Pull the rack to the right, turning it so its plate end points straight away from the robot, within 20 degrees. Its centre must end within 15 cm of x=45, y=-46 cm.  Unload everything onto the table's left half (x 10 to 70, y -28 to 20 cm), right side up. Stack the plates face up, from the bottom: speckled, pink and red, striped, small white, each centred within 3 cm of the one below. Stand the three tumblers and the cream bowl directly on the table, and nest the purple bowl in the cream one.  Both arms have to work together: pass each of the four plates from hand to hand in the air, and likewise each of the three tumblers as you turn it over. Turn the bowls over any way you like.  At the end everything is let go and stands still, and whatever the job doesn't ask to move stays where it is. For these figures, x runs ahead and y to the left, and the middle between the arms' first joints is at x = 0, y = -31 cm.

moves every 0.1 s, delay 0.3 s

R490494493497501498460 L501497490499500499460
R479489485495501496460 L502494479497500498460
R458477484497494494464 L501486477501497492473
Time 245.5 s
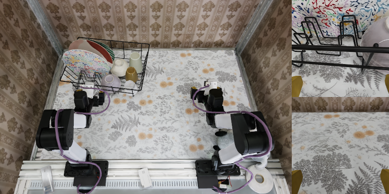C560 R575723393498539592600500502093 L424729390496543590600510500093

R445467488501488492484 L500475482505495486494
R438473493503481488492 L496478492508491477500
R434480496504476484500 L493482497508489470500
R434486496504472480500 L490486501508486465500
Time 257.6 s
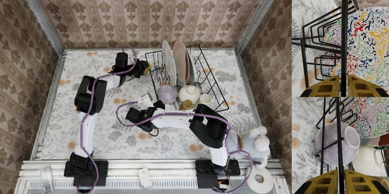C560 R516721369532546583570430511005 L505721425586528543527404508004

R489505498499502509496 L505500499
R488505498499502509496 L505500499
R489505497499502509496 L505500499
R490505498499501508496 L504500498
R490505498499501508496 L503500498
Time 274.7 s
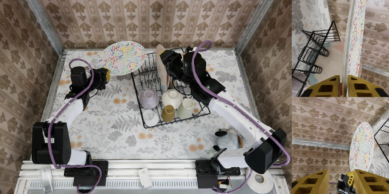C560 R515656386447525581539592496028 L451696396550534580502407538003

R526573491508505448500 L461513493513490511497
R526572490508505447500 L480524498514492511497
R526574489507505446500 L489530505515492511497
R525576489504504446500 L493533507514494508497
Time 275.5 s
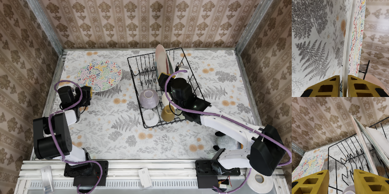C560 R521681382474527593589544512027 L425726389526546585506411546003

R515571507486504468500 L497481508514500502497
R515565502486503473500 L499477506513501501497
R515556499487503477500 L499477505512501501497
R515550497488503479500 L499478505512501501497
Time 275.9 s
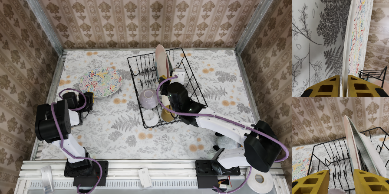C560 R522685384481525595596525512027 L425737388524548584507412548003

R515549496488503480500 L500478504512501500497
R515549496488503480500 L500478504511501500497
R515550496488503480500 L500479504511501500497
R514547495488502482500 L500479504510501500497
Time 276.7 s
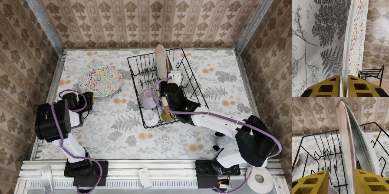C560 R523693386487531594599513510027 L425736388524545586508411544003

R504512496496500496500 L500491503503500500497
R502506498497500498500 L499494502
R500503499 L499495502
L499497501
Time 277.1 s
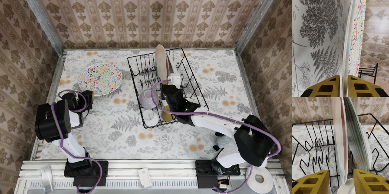C560 R526700384491538592600504508027 L425733389525540588508408539003

R499498501
R498497501
R498497501
R498497501
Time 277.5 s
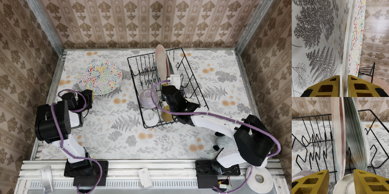C560 R527702384492541591600502508027 L425731390525538589508407537003

R498497501
R498497501
R498497501
R498496501
R498496501
R501497505501501501500 L499506503500500501497
R503498510501502501500 L497509506501500502497
R504499515501504501500 L497517506
R504499518501504501500 L496524507
R500499519501503501500 L497525506501501502497
R498499519501503501500 L498521505501501503497
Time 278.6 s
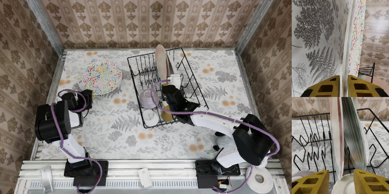C560 R527703385494541591600501507027 L425732390525538589508408537003

R495500520501502501500 L499512505502501503497
R494500521501502501500 L500507504503501503497
R495499518501502501500 L500510502500501502525
R495498514 L500514499497500501525
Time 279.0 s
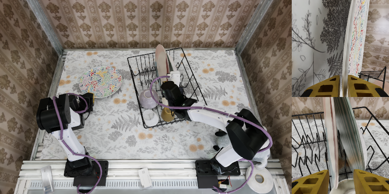C560 R528706390498543590600499503027 L424740390524542588508409541003

R496496508 L501520495489500502518
R498495506 L502531488480500502500
R499494505 L502533484473500503500
R499494505 L501531482469499505500
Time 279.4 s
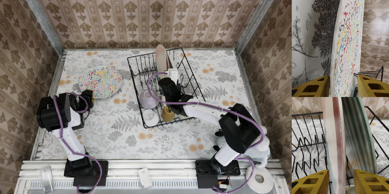C560 R527707395500544590600498501027 L424739391524539589509408538027

R499494505502500502473 L500528481467499507500
R499494505502500502473 L501529479466499508500
R499493504502500501490 L502529479469500508500
R503494502 L502528478472500507500
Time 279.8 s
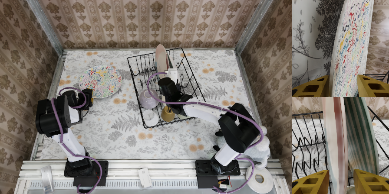C560 R527708395500544590600498501019 L423739392523550584511413549027

R503482501504502500500 L501526479477500506500
R504471501507503500500 L501522480483500505500
R504447499512504501499 L500519479487500504500
R504423498517505503499 L500518478489499503500
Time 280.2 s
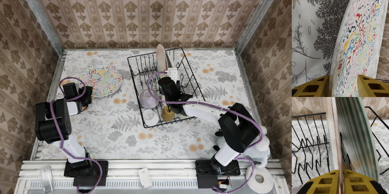C560 R526707395499544590600500501003 L422738393521563575515422561027

R504400497522505505499 L500516470489498502500
R505384496526506507499 L499517461488497502500
R502392494524504508499 L503509453487498500536
R500410492520501508499 L506500450486498499536
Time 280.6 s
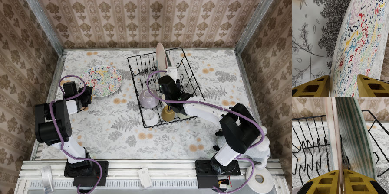C560 R526702396499542591600498501003 L422737392519566572517425564027

R494439491511497513499 L514483458490501496520
R488457491506494519499 L523476462493504493500
R483467491501491527499 L533478467495507489500
R479471490498488534499 L540477473498510487500
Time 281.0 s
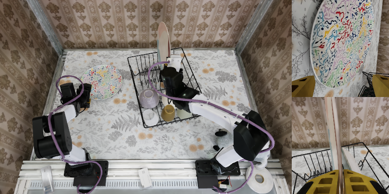C560 R525678397500525597600504499003 L423727386518563576518422560063

R478473490495487538499 L545475478499512485500
R478472490494487540499 L546473481500513485500
R480470491493488541499 L545470483500514485500
R481468491492489541499 L543465486502514485500
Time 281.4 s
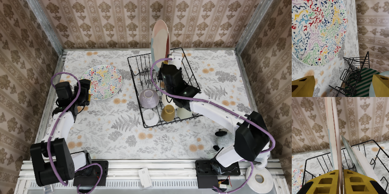C560 R522676396493527596598519502003 L428711382524553582517415550063

R479466490492489542499 L542463488502514485500
R478465489491489542499 L542462489502515486500
R478465489490489541499 L541460493503514487500
R477464490490489540499 L539458495505513488500
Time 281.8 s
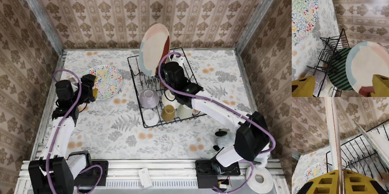C560 R516679396474536590585552504003 L442692379543535583512407534063

R477464491489490539499 L536469503503510490500
R477465491489490538499 L532480511501507492500
R479468493489492535499 L527499518496504494500
R481472495490493531499 L522515524492501497500
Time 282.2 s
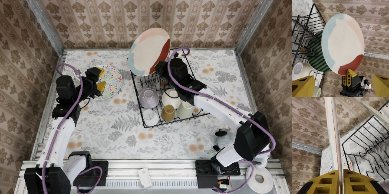C560 R512679395458539582564577496003 L454675377558520579505402521063

R485474496495495523499 L514524520490499499500
R488475498499496517499 L508523515490498500500
R491474498503496512499 L502520511492497500500
R492473498505496509499 L501519511492497501500
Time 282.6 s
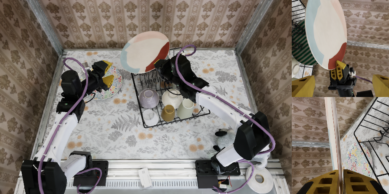C560 R510677395448538576543589485003 L463668379566512574501401515063

R492472498506496508499 L501520510492497501500
R492473498507496507499 L501521510491497501500
R492473498507496507499 L501522510491497501500
R493473499507497506499 L501522510491497501500
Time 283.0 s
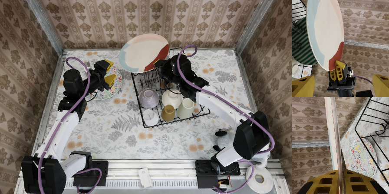C560 R509678395445539574535591478003 L465669380567512574500401516063

R494474500507498505499 L500520508492497501500
R496477500507499504499 L499513505494498501500
R498485499505499503499 L499508501496498501500
R500493498 L500506500497499501500
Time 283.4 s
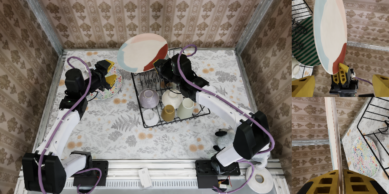C560 R507676394442537573533592480003 L465671382566515574500402520063

R501496497 L500504499
R501498497 L500503499
R502499497
R502499498
